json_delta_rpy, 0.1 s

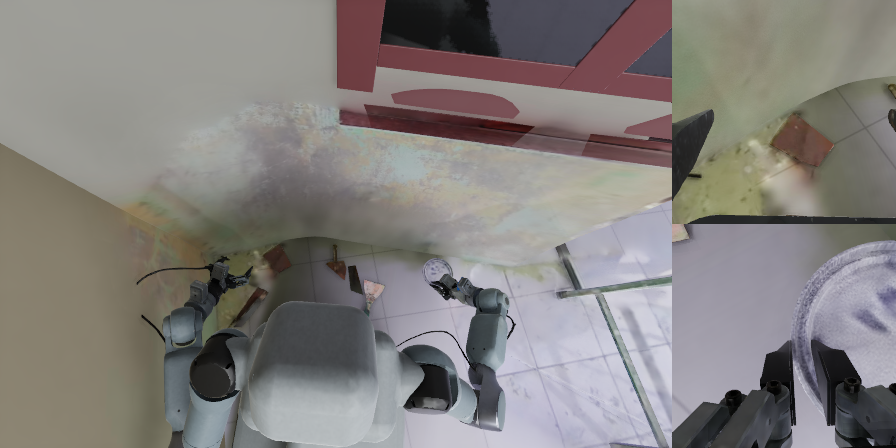R 314 -425 92, 30 44 -84, 82 -57 -1, 13. L 287 336 358, 76 -21 -61, -25 -97 2, 101. Camera 71 -17 1433, 34 2 -94, 8 -100 1

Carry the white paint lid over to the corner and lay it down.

{"right": {"position": {"x": 0.3, "y": 0.1, "z": 0.3}, "grip": 0.06}}
